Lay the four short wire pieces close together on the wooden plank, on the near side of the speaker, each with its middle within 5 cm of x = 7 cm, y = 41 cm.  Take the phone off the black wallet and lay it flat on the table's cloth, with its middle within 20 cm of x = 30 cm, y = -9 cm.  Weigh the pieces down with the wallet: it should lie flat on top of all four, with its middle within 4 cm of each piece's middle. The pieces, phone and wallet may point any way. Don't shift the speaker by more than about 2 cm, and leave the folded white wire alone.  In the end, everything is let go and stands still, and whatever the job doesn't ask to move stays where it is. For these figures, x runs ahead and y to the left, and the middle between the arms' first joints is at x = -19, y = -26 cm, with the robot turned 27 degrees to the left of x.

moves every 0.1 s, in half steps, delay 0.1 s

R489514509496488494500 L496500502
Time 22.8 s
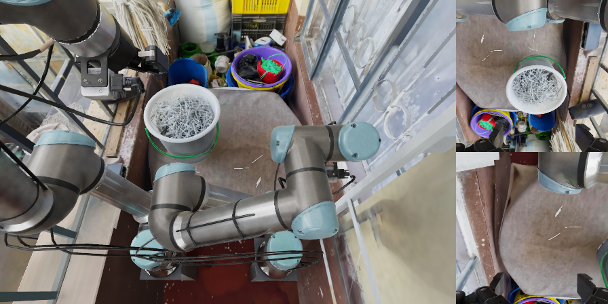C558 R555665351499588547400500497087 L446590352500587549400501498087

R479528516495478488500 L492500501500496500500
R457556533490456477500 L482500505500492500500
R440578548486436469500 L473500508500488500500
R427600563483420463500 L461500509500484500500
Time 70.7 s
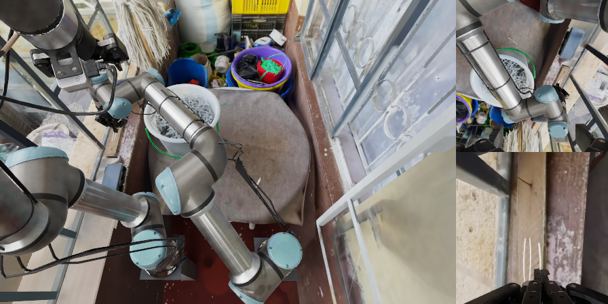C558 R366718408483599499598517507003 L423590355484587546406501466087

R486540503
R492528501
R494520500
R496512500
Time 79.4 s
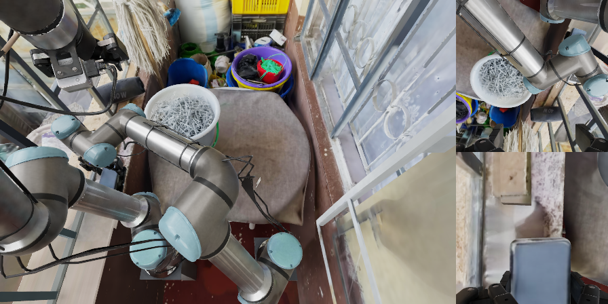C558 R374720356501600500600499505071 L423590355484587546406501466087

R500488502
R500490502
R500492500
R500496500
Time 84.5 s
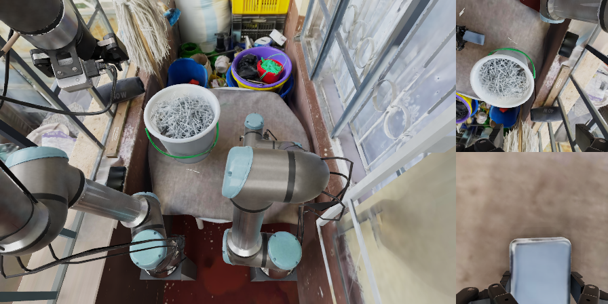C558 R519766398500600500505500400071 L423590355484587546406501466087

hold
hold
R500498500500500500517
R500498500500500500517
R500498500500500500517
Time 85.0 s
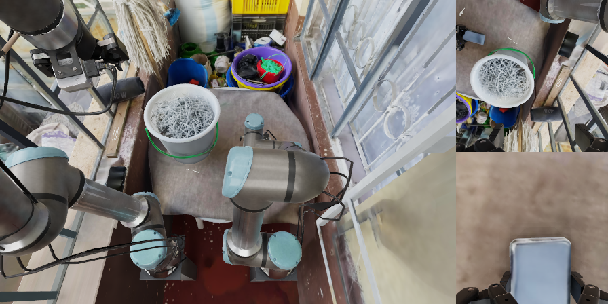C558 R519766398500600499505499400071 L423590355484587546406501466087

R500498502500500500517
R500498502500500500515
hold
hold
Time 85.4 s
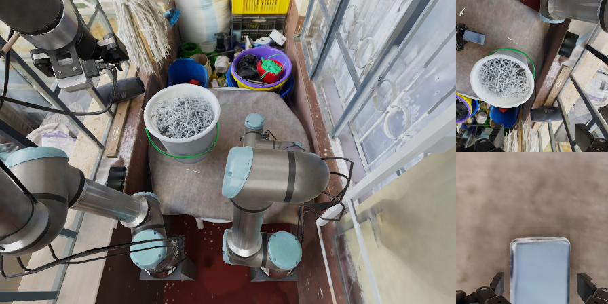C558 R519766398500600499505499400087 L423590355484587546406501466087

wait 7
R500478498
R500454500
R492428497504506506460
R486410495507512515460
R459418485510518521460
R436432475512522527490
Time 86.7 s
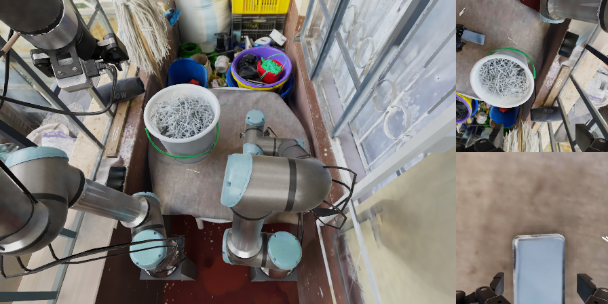C558 R518759398498600500503500400081 L423590355484587546406501466087

R397452458513528537460
R364468445513534545467
R333478433514538553479
R311484423514542559478
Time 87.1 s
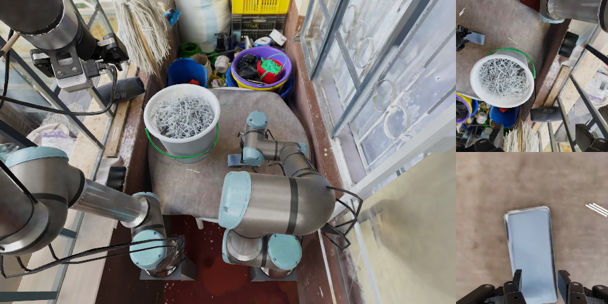C558 R507752394484599507491505401042 L423590355484587546406501466087

R302490419511542563489
R298494416509542565500
R311502427505538561500
R324510438504532556500
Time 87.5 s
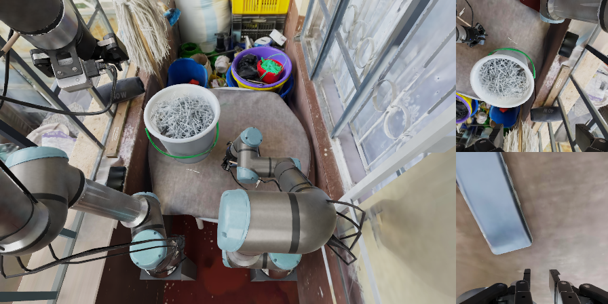C558 R484751385462591517472506404026 L423590355484587546406501466087

R353520461501522540500
R375528480500514528500
R408528495499508516500
R432528503499504508500
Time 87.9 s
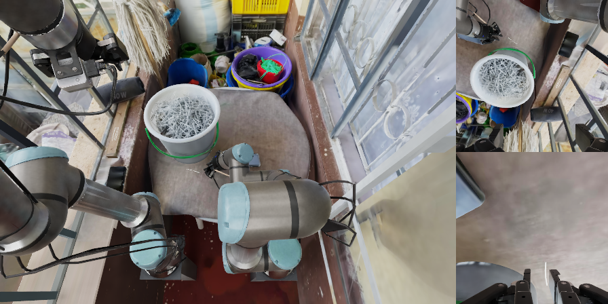C558 R466753380448582523461501408026 L423590355484587546406501466087

R455520507
R473512506
R486508503
R494504502
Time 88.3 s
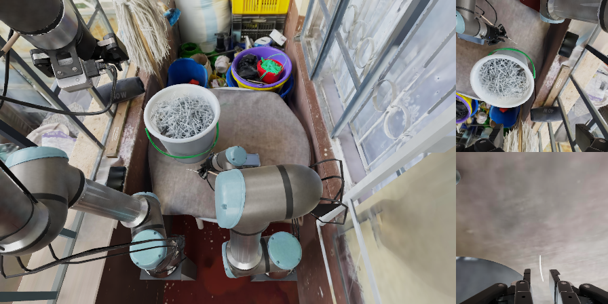C558 R459756380446581523460500408026 L423590355484587546406501466087

hold
hold
hold
hold
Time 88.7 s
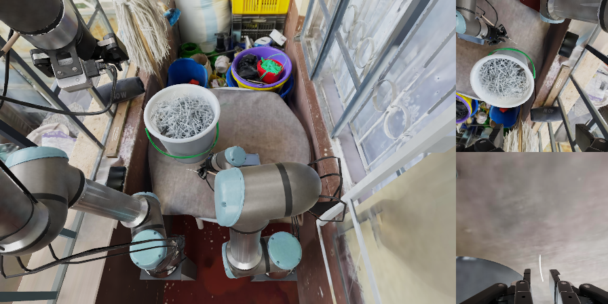C558 R459756380446581523460500408026 L423590355484587546406501466087

R490512503500500500487
R479524506500500500487
R471534510500500500487
R467540510
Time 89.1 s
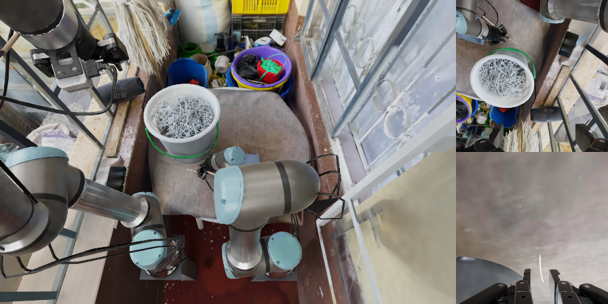C558 R458757381446581523460500408021 L423590355484587546406501466087

R471540510
R475538508
R481532507
R486526503
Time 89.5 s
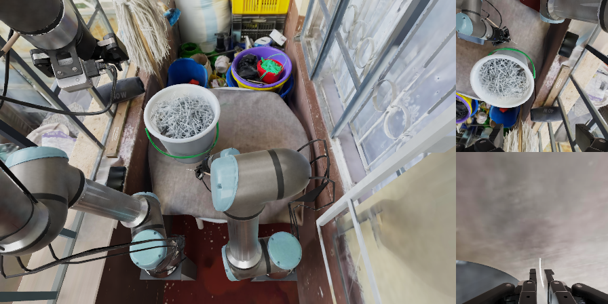C558 R454762382446581523460500408013 L423590355484587546406501466087

R492520501
R494514502
R498510500
R498506500
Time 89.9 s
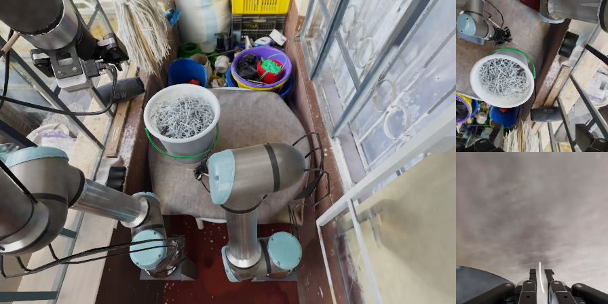C558 R453764382446581523460500408013 L423590355484587546406501466087

hold
hold
hold
hold
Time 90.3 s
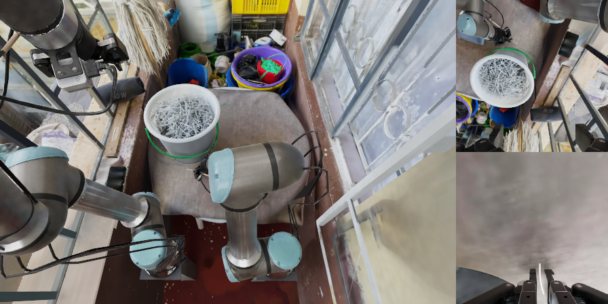C558 R452765382446581523460500408013 L423590355484587546406501466087

hold
R500502500
hold
hold
hold
hold
hold
hold
R500502500
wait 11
R500502500
hold
hold
hold
hold
hold
R502500500500500500487
R502500500500500500487
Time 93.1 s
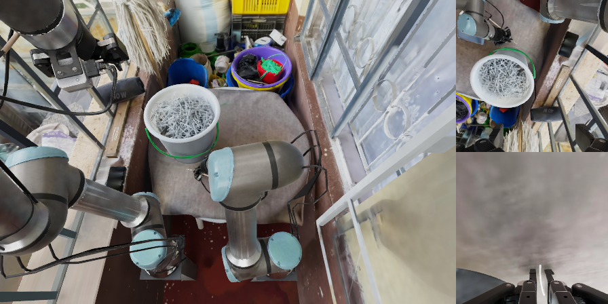C558 R452766382446581523460500408013 L423590355484587546406501466087

R502500500500500500487
hold
R509496493
R515494485
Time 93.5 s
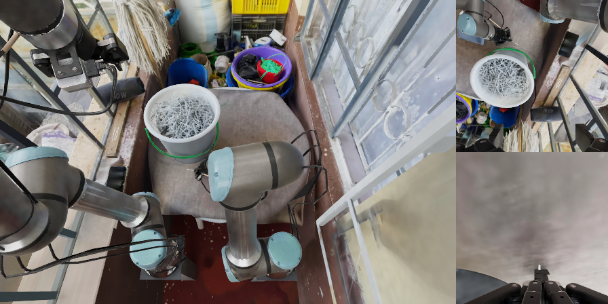C558 R452766382446581523460500408002 L423590355484587546406501466087

R533494466
R548494450
R563496435
R572496423
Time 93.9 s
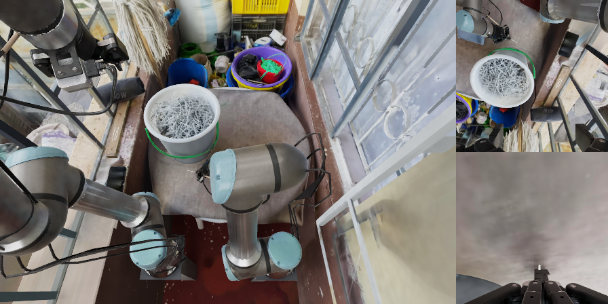C558 R456765379446581523460500408002 L423590355484587546406501466087

R572496425
R568496429
R555498440
R544498453
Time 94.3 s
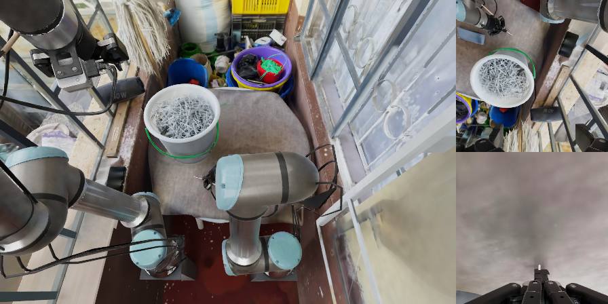C558 R464765370446581523460500408002 L423590355484587546406501466087

R529500468
R517500481
R509500491
R504498496
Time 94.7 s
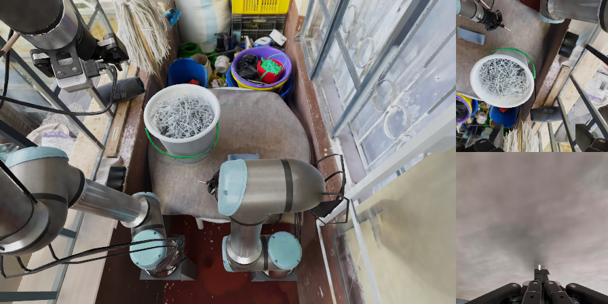C558 R469765365446581523460500408002 L423590355484587546406501466087

hold
hold
hold
hold
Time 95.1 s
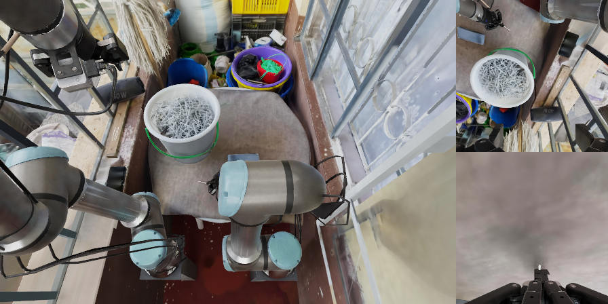C558 R469765365446581523460500408002 L423590355484587546406501466087

hold
hold
R498500500500500500524
R498500500500500500524
R498500500500500500524
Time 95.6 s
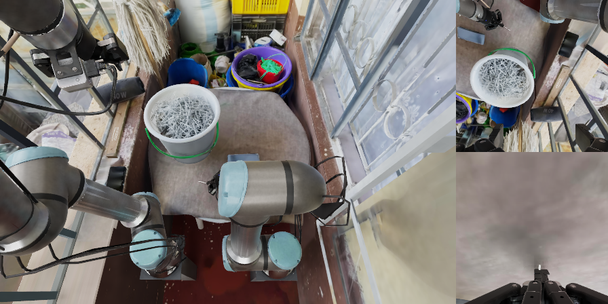C558 R469765365446581523460500408002 L423590355484587546406501466087

R500500500500500500524
R500502500500500500512
hold
hold
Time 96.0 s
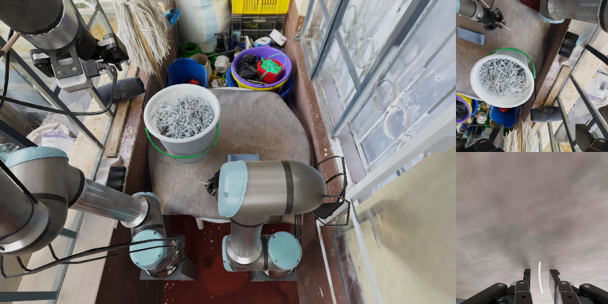C558 R469765365446581523460500408026 L423590355484587546406501466087

hold
hold
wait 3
R498486500496500494500
R498474502495498486500
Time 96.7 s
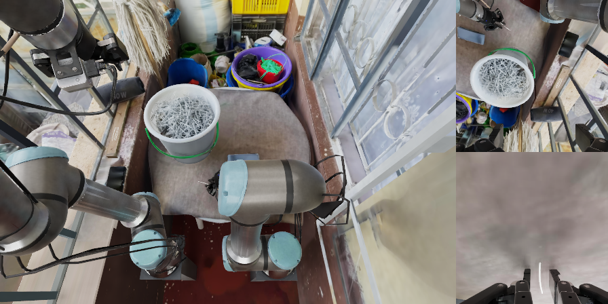C558 R469765365446581523460500408026 L423590355484587546406501466087

R492462503487496463500
R488454505480492442500
R484450505474488426500
R482446505468486415500
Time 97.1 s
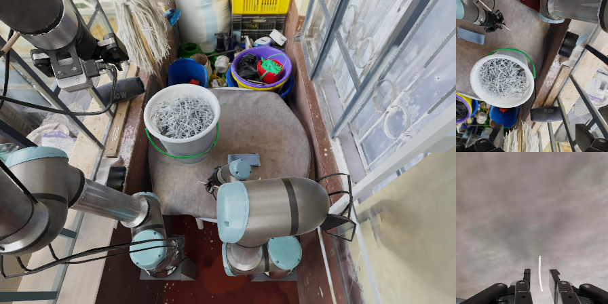C558 R468762365457588518462500408026 L423590355484587546406501466087

R482446503468486417500
R484448503470486423500
R488460501478490444500
R492472499487492463500
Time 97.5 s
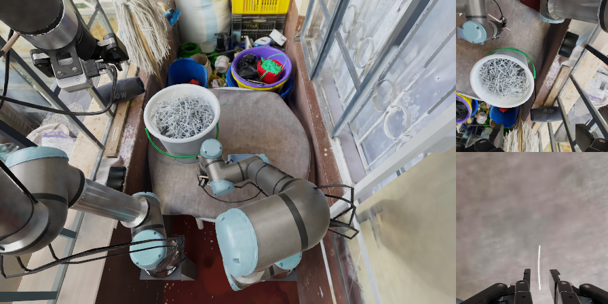C558 R466757366488599504467499406026 L423590355484587546406501466087

R494484500494496479500
R496490500497498490500
R498496500
hold
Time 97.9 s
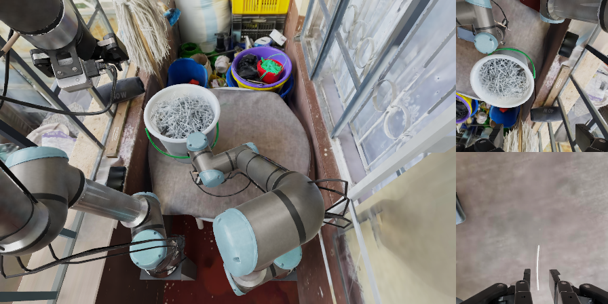C558 R466754366500600499469499405026 L423590355484587546406501466087

hold
hold
hold
hold
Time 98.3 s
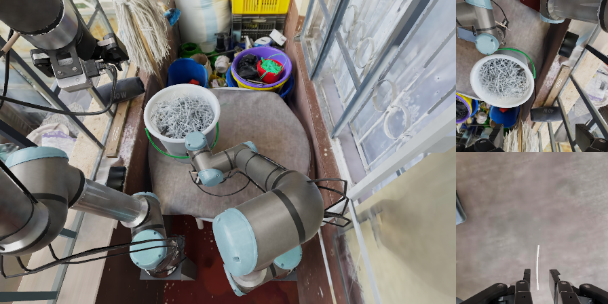C558 R466754366501600499469499405026 L423590355484587546406501466087

hold
R498516502500500500487
R498532502500500500487
R498548502500500500487
R498558502
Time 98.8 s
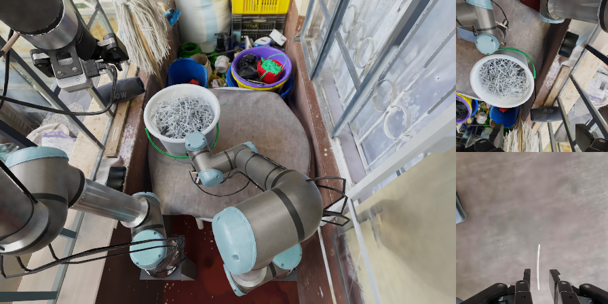C558 R465755366501600499469499405021 L423590355484587546406501466087

R498558500
R498554500
R498546498
R500538498
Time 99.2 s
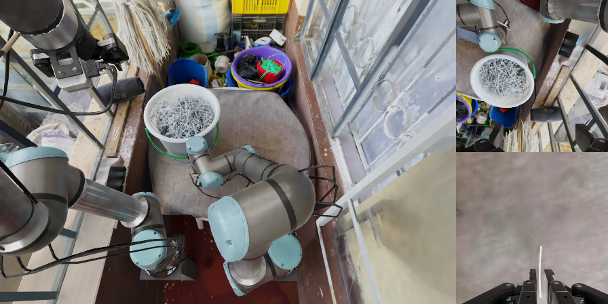C558 R465762367500600499469499405013 L423590355484587546406501466087

R500528498
R500522498
R500514498
R500510498
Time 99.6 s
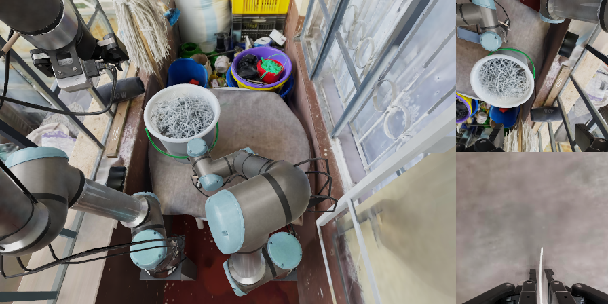C558 R465766367500600499469499405013 L423590355484587546406501466087

R500508498
R500506498
R500504498
hold
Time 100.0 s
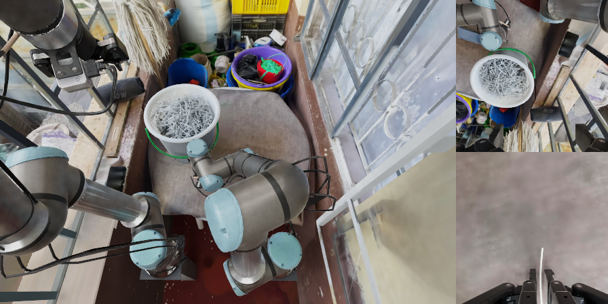C558 R465766367500600499469499405013 L423590355484587546406501466087

hold
hold
R502500498500498500487
R502500498500498500487
R502500498500498500487
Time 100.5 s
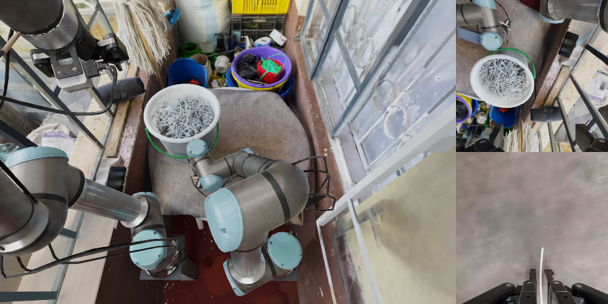C558 R465767367500600499469500405013 L423590355484587546406501466087

hold
R502484496
R502474498
R500460498
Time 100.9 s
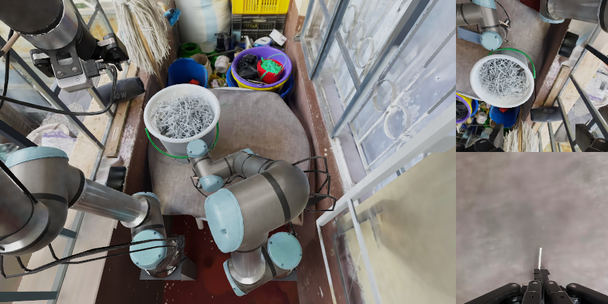C558 R465766366500600499469499405003 L423590355484587546406501466087

R500450500
R500452502
R500456502
R500468502
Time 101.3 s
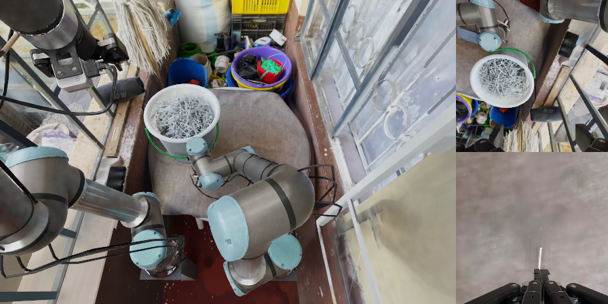C558 R465762366500600499470499405003 L423590355484587546406501466087

R500478502
R500488502
R500492502
R500496502
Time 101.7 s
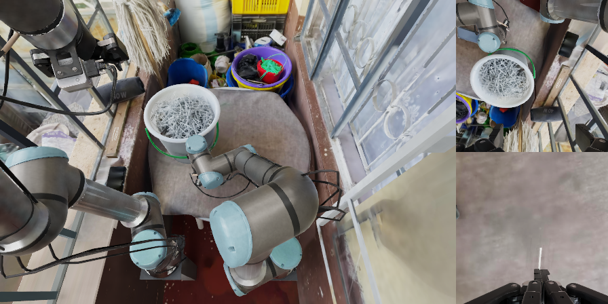C558 R465759366500600499470499405003 L423590355484587546406501466087

hold
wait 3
R505480488
R510460479
R509428461
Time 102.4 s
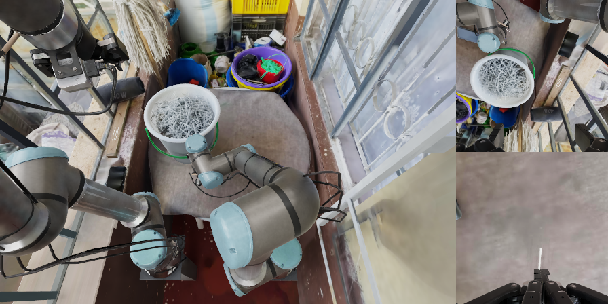C558 R465757366500600499470500405003 L423590355484587546406501466087

R508406446
R486404445500488502497
R464406447500476502497
R423416456500456504497
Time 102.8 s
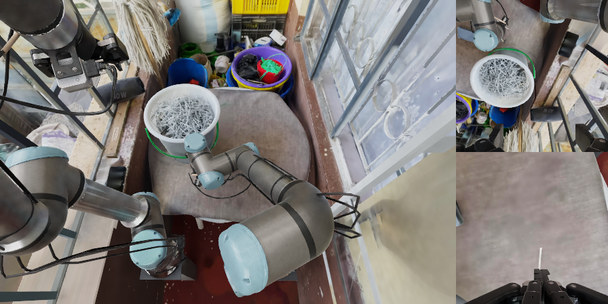C558 R465748361500600499471500404003 L423590355484587546406501466087

R389426461500440506497
R352428473500424506497
R323426478501412508497
R306424493501404508497
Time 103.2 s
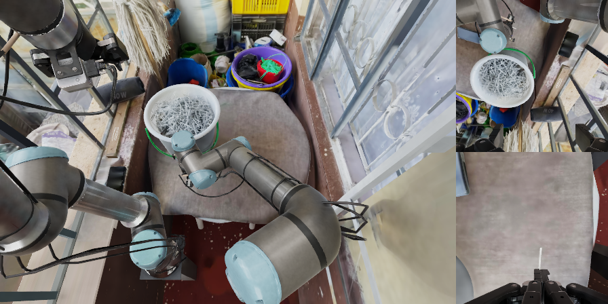C558 R454738357498600500493499400003 L423590355484587546406501466087

R295422504503398508497
R292422524505396508497
R292422538505394510497
R297422561507394511497
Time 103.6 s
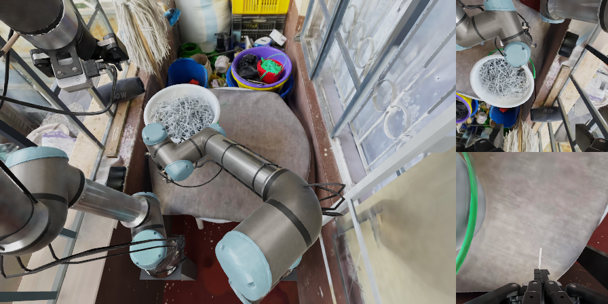C558 R430729358495600500534501406003 L423590355484587546406501466087

R301424579507394511497
R312428600509394509497
R319432616509394509497
R333440636511394509497
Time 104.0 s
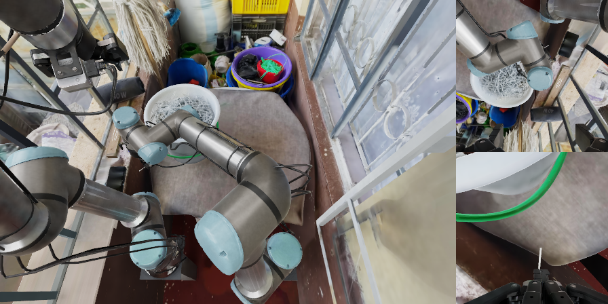C558 R406719367491600500571506430003 L423590355484587546406501466087

R344448650511394509497
R367460658511398509497
R389472666511404509497
R412486658511414509497
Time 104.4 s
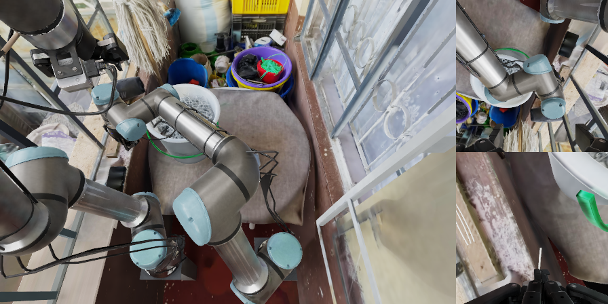C558 R386712384487599500594512467003 L423590355484587546406501466087

R427498647512424507497
R426516623510444505497
R422532604506462504497
R428544575504478502497
